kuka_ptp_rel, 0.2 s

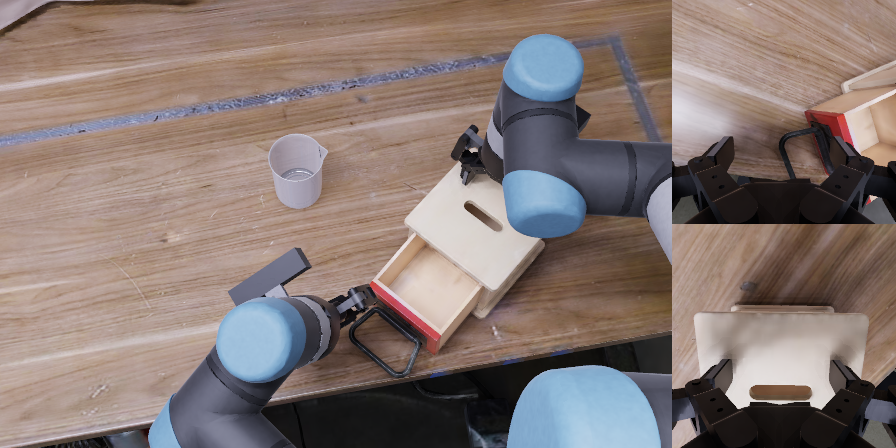R joints -194 -85 120 -125 -90 38, 475 -232 122, 0 0 -100, -79 -61 0, 85. L joints -235 -93 147 -169 -85 -73, 358 10 96, 32 -30 -90, 26 -89 38, 85. Camera 14 71 1117, 42 -8 -90, -19 -98 0

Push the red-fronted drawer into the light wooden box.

L: PTP_REL {A1 -2.81, A2 2.17, A3 2.69, A4 -7.02, A5 0.34, A6 -8.48}
